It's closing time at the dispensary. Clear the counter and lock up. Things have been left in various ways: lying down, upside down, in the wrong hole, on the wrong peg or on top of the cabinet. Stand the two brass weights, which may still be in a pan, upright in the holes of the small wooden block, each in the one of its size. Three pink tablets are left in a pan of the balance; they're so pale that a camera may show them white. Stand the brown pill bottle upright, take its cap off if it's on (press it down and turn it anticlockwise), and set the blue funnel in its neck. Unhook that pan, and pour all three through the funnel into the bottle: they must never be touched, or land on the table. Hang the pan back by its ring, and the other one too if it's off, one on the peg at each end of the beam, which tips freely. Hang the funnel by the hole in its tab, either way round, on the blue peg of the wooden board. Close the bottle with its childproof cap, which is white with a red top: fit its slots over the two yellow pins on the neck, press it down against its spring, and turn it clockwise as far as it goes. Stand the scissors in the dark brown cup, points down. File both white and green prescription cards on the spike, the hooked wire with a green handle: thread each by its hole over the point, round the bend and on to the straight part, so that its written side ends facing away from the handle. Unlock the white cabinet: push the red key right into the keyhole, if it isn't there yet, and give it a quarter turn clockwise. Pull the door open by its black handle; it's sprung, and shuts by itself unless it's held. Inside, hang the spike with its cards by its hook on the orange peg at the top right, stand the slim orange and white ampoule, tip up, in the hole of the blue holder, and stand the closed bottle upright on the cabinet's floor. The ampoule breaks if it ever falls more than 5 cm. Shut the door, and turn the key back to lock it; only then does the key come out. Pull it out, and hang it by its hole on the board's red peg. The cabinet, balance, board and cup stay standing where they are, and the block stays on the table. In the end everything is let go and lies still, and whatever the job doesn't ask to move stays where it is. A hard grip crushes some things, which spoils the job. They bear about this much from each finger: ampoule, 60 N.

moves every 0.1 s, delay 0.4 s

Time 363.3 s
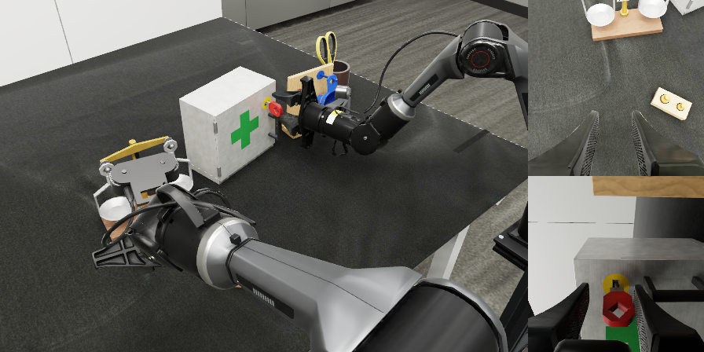C540 R503636475423506564505600497042 L460624362474577559592500540029

hold
hold
R499502499501507499500
R499505499501513499500
R498503498501516499500
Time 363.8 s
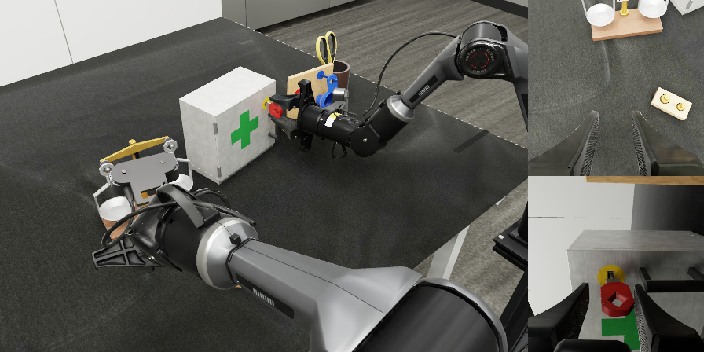C540 R502637474422507563505600496042 L460624362474577559592500540029

R499500500501516500500
R500497500501513501500
R502495502500509501500
R504494505499505501500
R505495506500503501500
R504495505
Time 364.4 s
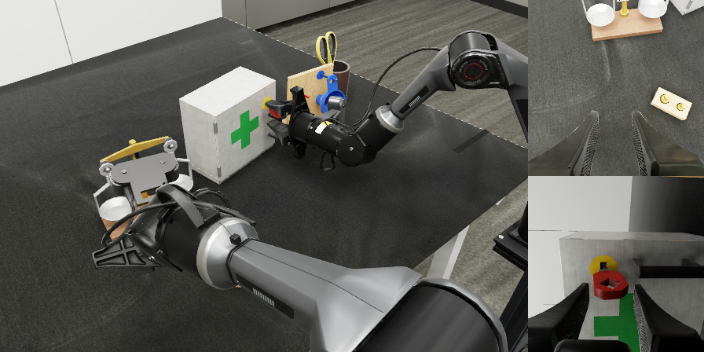C540 R500638472432507573506600496042 L460624362474577559592500540029

R504495505
R504495505
R504495505
R504495505
R503495504
R503496504
R502498503
R501499501
R501499501
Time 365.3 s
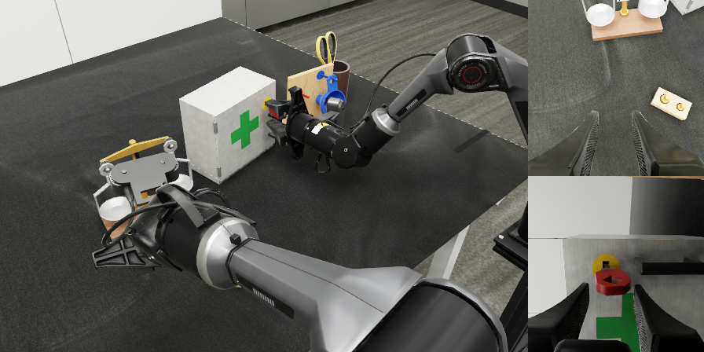C540 R500638472435507575505600495042 L460624362474577559592500540029

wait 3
R501501500500498500500
R502503501500496500500
R502503501499495500500
R502504500499495499500
R500502499499497499500
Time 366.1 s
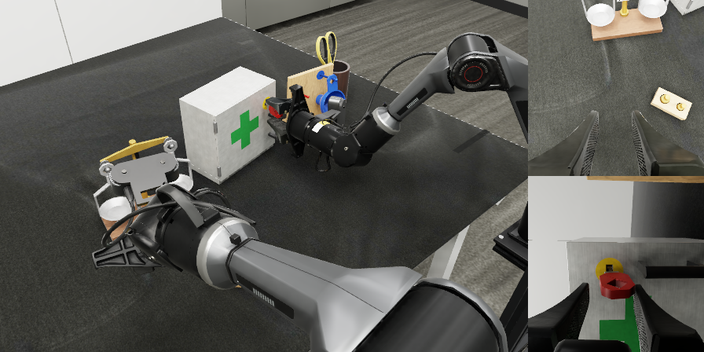C540 R501637473435507576505600495042 L460624362474577559592500540029

R498501498
R498502498
R498503497
R498503497
R498503497
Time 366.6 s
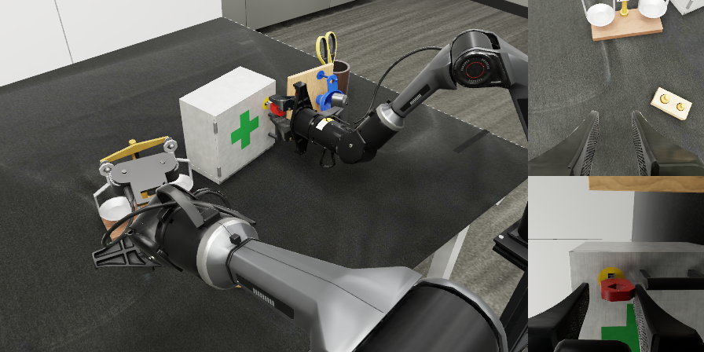C540 R502636474434506575504600496042 L460624362474577559592500540029

R498503497
R498502498
R498501498
R499501499
hold
hold
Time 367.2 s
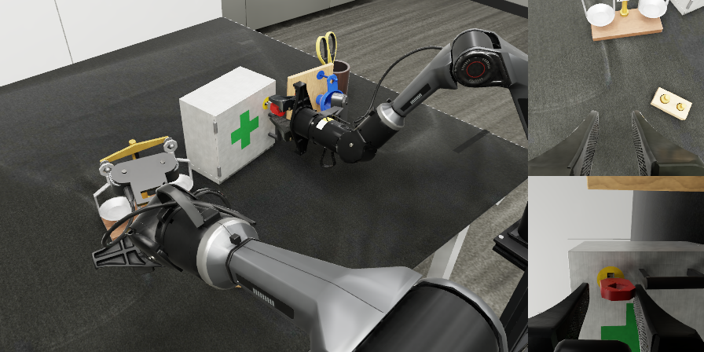C540 R502637474433507574505600495042 L460624362474577559592500540029

hold
hold
R500502498500496500500
R499504497500491500500
R500504498500489500500
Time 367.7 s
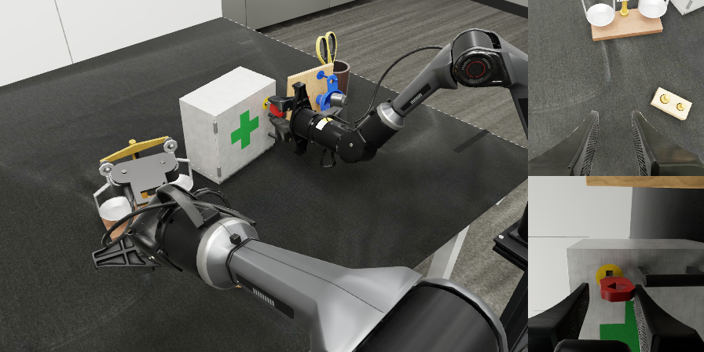C540 R502637474433508573505600495042 L460624362474577559592500540029

R502504501499488499500
R501500502500493500500
R500497502
R500498502
hold
hold
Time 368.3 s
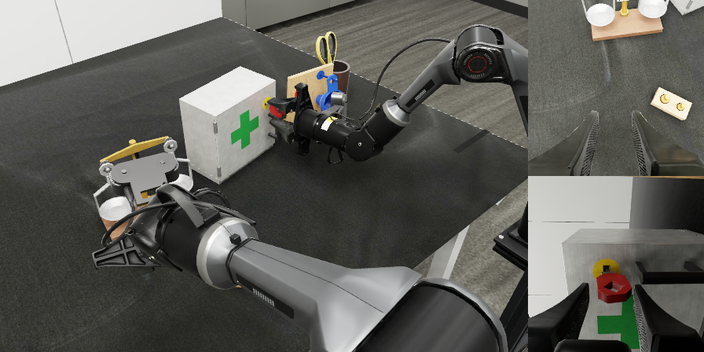C540 R501638473423508564506600496042 L460624362474577559592500540029

hold
R500499501500501501476
R500499500500501501476
R500498500500501500488
R500497500500500500490
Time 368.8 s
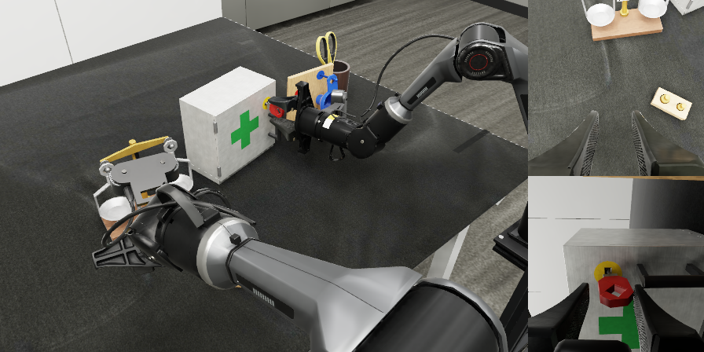C540 R502637473423508564507600496042 L460624362474577559592500540029

R500496500500500500490
R500495500500500500490
R500496501504499497490
R501497501508498494490
R501499501513497489490
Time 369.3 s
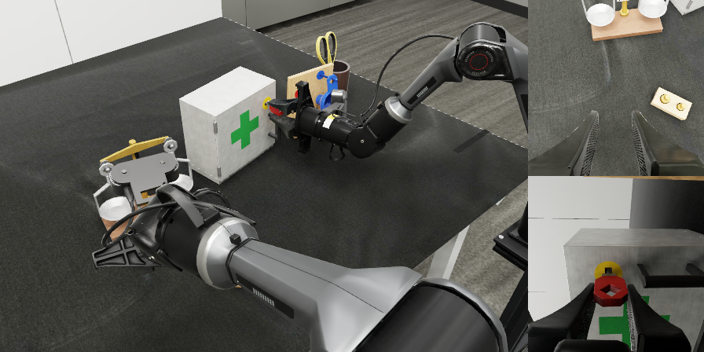C540 R502637473423508564507600495029 L460624362474577559592500540029

R501500500517496486490
R502501499519496484490
R502501499520496483490
R502502499520496483490
R502502499520496483490
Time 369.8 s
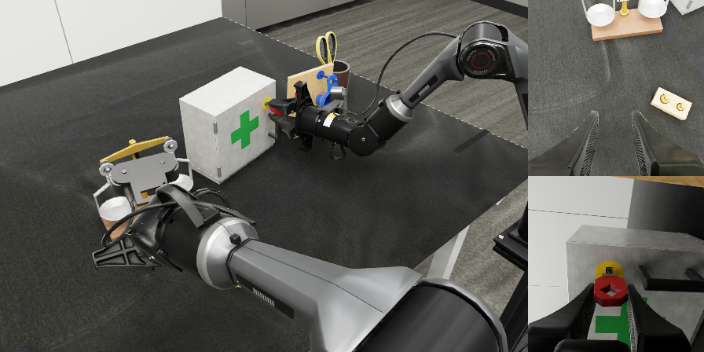C540 R502637474422509563514599503029 L460624362474577559592500540029

R502502499520497483490
R502502500520498482490
R503503501520499482490
R504503502519500483490
R503503501519500483490
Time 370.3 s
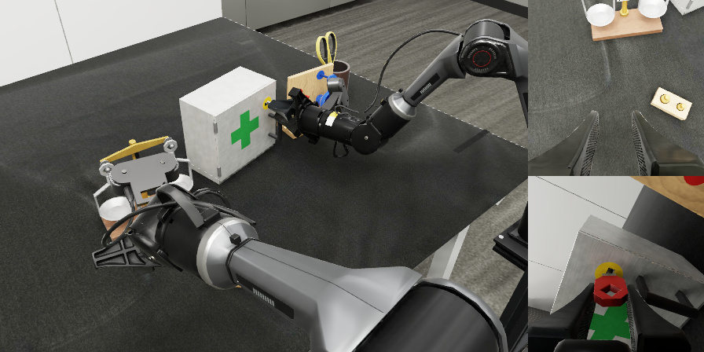C540 R502638474421510561534590529029 L460624362474577559592500540029

R503503501519500483490
R502503500519499483490
R502503499519499483490
R502503500519499483490
R502503499519499483490
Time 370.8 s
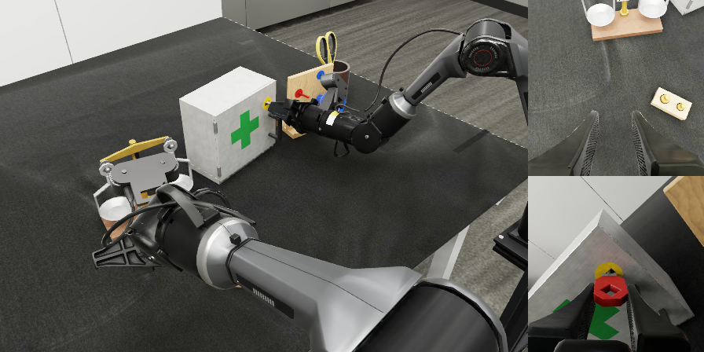C540 R502638474422511561551568552029 L460624362474577559592500540029

R502503499519499483490
R501503499519499483490
R501504499520499483490
R501504498520499483490
R501503498519499484490
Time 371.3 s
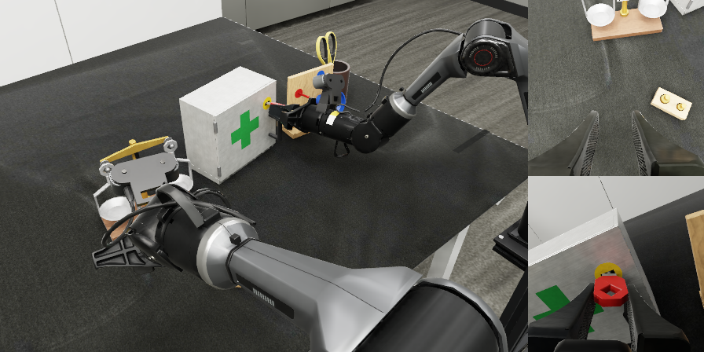C540 R503638474423511562562536570029 L460624362474577559592500540029

R501504498518499485490
R501504498515500488490
R501504498512500490490
R500504498502500498490
R500504497494500505490
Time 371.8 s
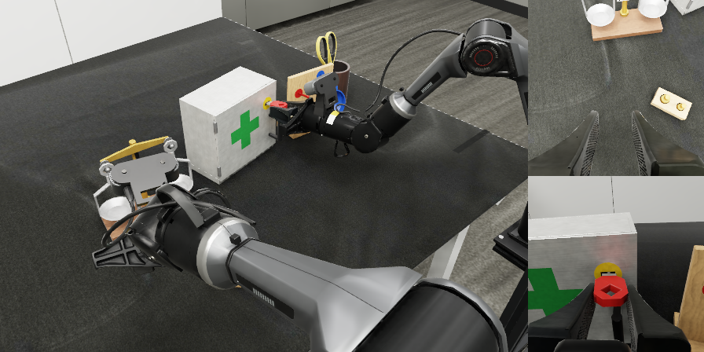C540 R503638475423511563564502577029 L460624362474577559592500540029

R502502495494501506490
R504500493496500505490
R505500492499500503490
R506501492
R502500494
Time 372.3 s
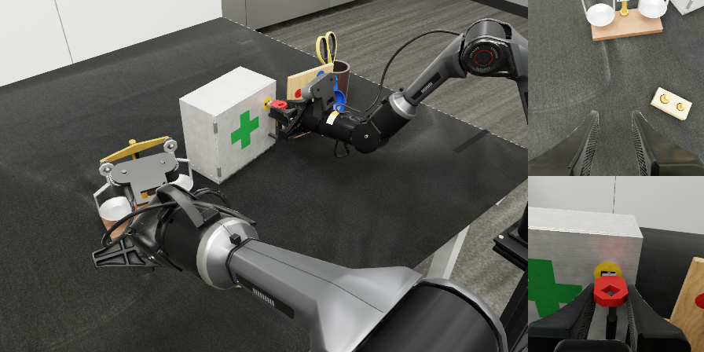C540 R503638475424511564564497577029 L460624362474577559592500540029

R499500496500500500490
R498499497
R498499497
R498499497
R498500497
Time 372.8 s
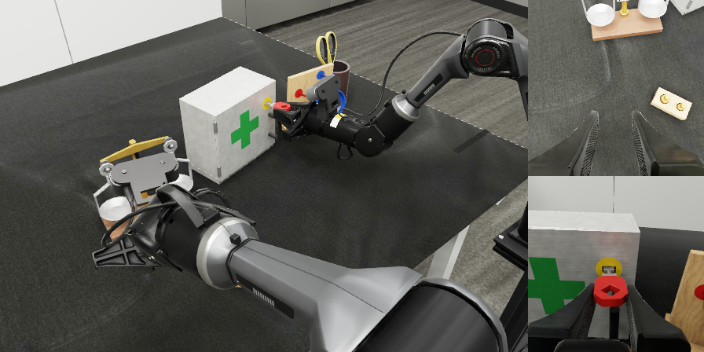C540 R505638473424510564564498577029 L460624362474577559592500540029

R498499497
R498499497
R498500498
R498500498
R498500498
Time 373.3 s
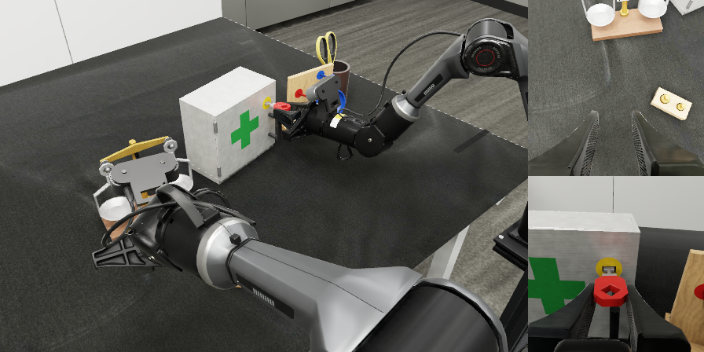C540 R505638473424510564565498576029 L460624362474577559592500540029

R498499498
R498500498
R499500498
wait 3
R505500494
R511501489500499499490
R512504486498498496490
R511507486495498493490
R510502487493498492490
R511498488492499491490
R516493488488498493490
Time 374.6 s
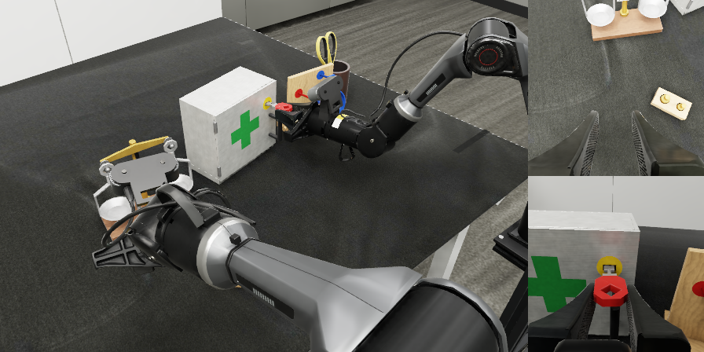C540 R507638470423511563564498577029 L460624362474577559592500540029

R520491488485497495490
R523500494481497494490
R523509500479497492490
R522518507480499490490
R522523509480500489490
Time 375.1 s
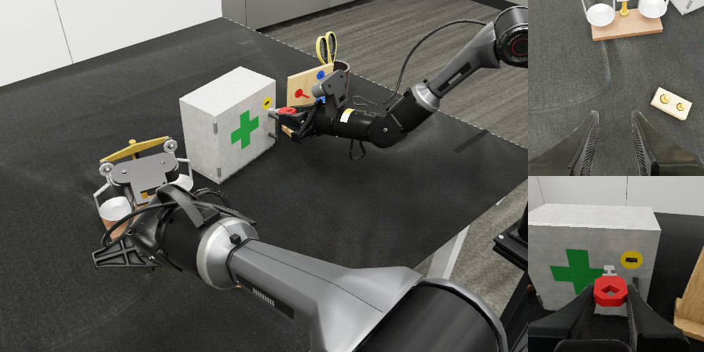C540 R508634462421523557558501581029 L460624362474577559592500540029

R522524511481501488490
R521523512482502488490
R522523515483504486490
R524524517483506484490
R526524518484507482490
